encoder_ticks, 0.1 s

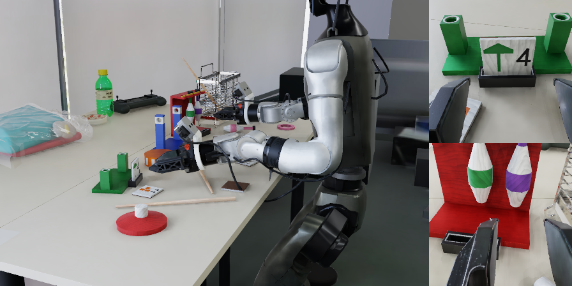R joints -7 -38 19 1 37 -5 -23, 361 -233 62, 99 -11 -12, -10 -99 6, 31. L joints -1 22 -5 -16 -25 19 25, 339 220 47, 94 22 -25, 22 -97 -2, 57. Camera -159 1178 400, 34 -90 -27, -93 -35 0
1964,1610,2264,2062,2473,1989,1783,31,2041,2295,1991,1871,1766,2259,2333,57

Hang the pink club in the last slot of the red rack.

2036,1480,2219,1931,2601,2116,1829,31,2041,2295,1991,1871,1766,2259,2333,58
